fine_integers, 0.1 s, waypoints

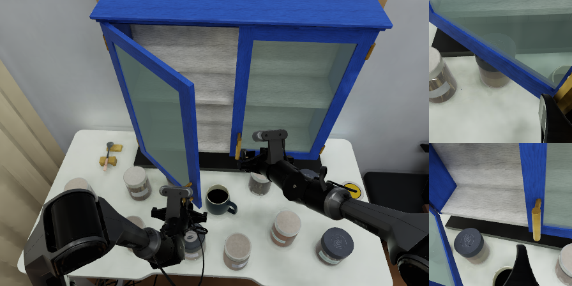R 377 -85 337, 78 35 -52, 28 -94 -20, 48. L 293 101 211, 84 -5 -54, -6 -100 0, 14. Camera -90 4 965, 62 2 -79, 4 -100 0
37677,-8477,33713,-24783,-2242,-13265,4840,29257,10142,21061,27330,-830,14900,1441

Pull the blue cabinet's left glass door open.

39995,-7704,29881,-25552,-2072,-14040,4722,26404,14997,21064,27493,-471,14872,772
